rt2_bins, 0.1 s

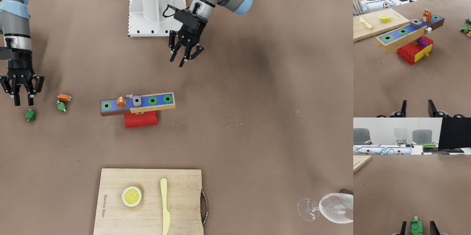R 459 -468 61, 85 -1 -52, -2 -100 0, 41. L 317 64 88, 54 -42 -73, -61 -79 0, 38. Camera 848 10 803, -39 5 -92, 5 100 4

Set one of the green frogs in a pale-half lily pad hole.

0 128 128 125 128 129 128 135 128 128 128 128 128 128 146
